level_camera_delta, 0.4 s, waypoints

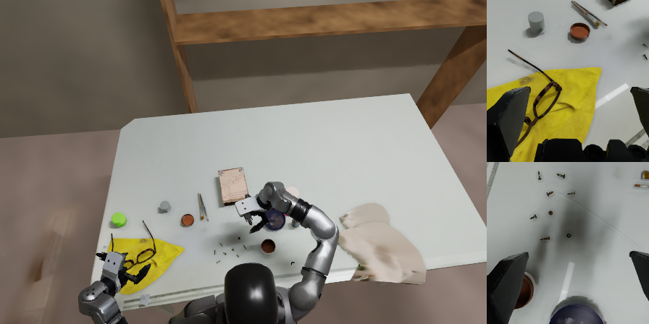R -11 928 386, -49 85 -20, -40 -1 92, 81. L -348 899 246, 36 57 73, 91 -4 -42, 81. Camera 1050, -2 83 56, 100 2 0

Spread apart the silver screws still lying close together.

done
